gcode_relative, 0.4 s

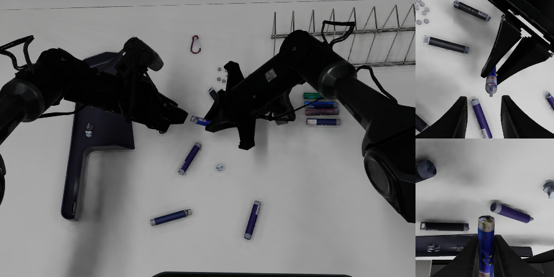R 394 46 63, -14 67 -73, -99 -17 3, 12. L 390 109 114, 13 -67 -73, -71 -57 40, 29. Camera 0 -18 863, 41 8 -91, 3 -100 -8

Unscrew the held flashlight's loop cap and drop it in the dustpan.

T1 G91 G1 X-0.1 Y-0.2 Z-0.5 A0.0 B0.0 C0.0 S0.0
T2 G91 G1 X0.6 Y-2.1 Z-3.8 A0.6 B0.2 C-0.3 S29.6
